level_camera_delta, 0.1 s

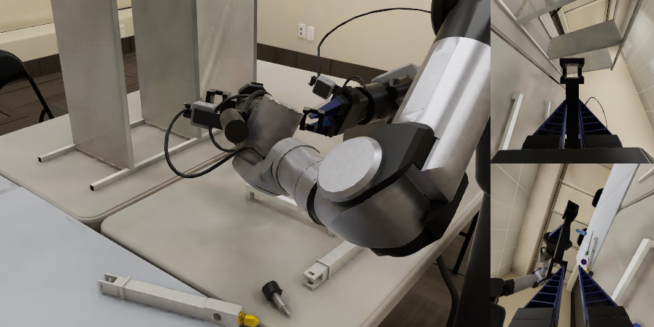R 136 436 1058, -80 -8 -60, -29 92 26, 29. L 0 387 1009, -16 17 97, 16 -97 20, 22. Camera 640, 0 45 89, 100 0 0

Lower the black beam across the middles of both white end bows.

R469484488471501491501 L500500500500500500478
